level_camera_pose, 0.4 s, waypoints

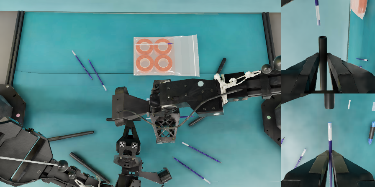R 58 689 148, 2 100 1, -4 -1 100, 1. L -26 699 136, 11 -1 99, -3 100 1, 9. Camera 801, 0 95 30, 100 0 0
R515672287502600501496499600001 L494675284511499599497600501009

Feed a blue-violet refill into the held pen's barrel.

R513673287501600500496500600000 L494675284511499599497600501000
